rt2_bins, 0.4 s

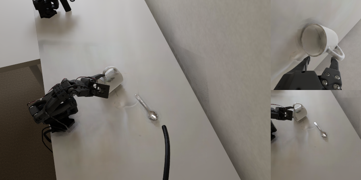R 164 45 88, 74 18 -65, 41 64 64, 46. Camera 86 -472 845, 21 50 -84, 92 -38 1

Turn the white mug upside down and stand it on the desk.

0 128 130 135 86 137 164 154
